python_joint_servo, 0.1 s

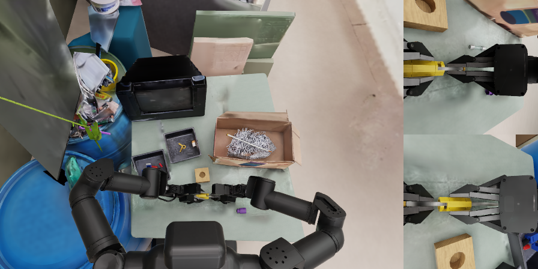R joints -54 -60 92 -120 -31 29 24, 288 -90 22, -1 59 -81, 100 1 0, 8. L joints 97 144 48 -110 58 6 1, 288 -25 23, 1 -71 -71, -100 -2 0, 26. Camera 76 -7 1314, 38 -1 -92, 2 -100 2
right.servo_j([-0.936, -1.045, 1.612, -2.096, -0.542, 0.499, 0.426])
right.gripper.move(0.008)
left.servo_j([1.700, 2.514, 0.843, -1.920, 1.016, 0.097, 0.009])
left.gripper.move(0.026)

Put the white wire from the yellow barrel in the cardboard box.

right.servo_j([-0.944, -1.141, 1.615, -2.100, -0.520, 0.426, 0.476])
right.gripper.move(0.000)
left.servo_j([1.680, 2.502, 0.844, -1.944, 1.024, 0.110, 0.010])
left.gripper.move(0.000)
